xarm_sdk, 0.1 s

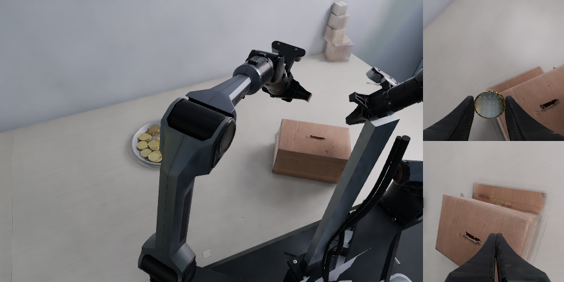R 214 -279 161, 47 35 -81, -29 -81 -51, 0. L 315 -116 228, 39 -56 -73, -84 -54 -3, 32. Camera -261 315 759, 64 -25 -72, -36 -93 0
right.set_servo_cartesian([213.8, -278.5, 160.7, -147.7, -16.2, -29.7])
right.set_gripper_position(0)
left.set_servo_cartesian([315.0, -115.5, 228.2, -177.9, -43.2, -58.4])
left.set_gripper_position(276)

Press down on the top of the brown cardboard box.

right.set_servo_cartesian([218.1, -277.7, 154.2, -144.2, -10.2, -31.4])
left.set_servo_cartesian([286.8, -142.9, 237.4, -178.8, -47.9, -60.1])
left.set_gripper_position(212)
